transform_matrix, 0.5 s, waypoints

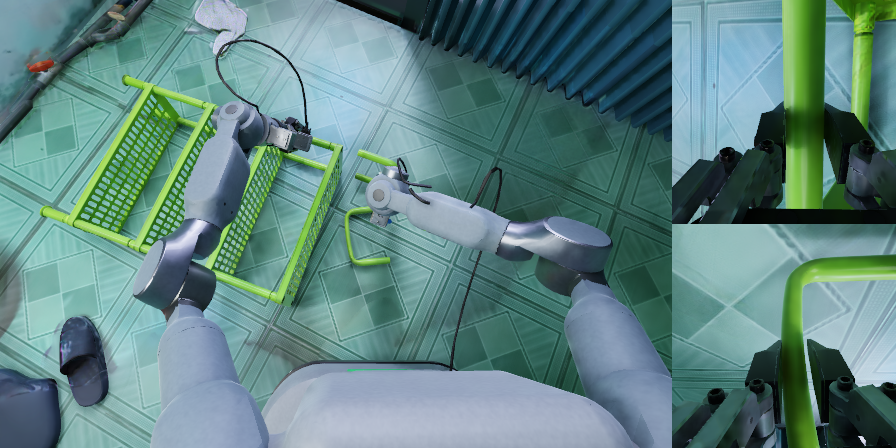R 559 -75 115, 48 -21 -85, 38 93 -1, 17. L 663 178 174, 35 -42 -84, -81 31 -50, 22. Camera 159 103 1103, 26 0 -97, -1 -100 0
right matrix: -0.791 0.376 0.483 0.559 0.315 0.927 -0.205 -0.075 -0.525 -0.010 -0.851 0.115; gripper: 0.017
left matrix: -0.467 -0.812 0.350 0.663 -0.852 0.308 -0.423 0.178 0.235 -0.496 -0.836 0.174; gripper: 0.022

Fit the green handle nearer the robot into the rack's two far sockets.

right matrix: -0.795 0.367 0.482 0.560 0.302 0.930 -0.210 -0.069 -0.526 -0.021 -0.850 0.105; gripper: 0.000
left matrix: -0.468 -0.812 0.350 0.663 -0.852 0.308 -0.423 0.178 0.235 -0.496 -0.836 0.174; gripper: 0.000
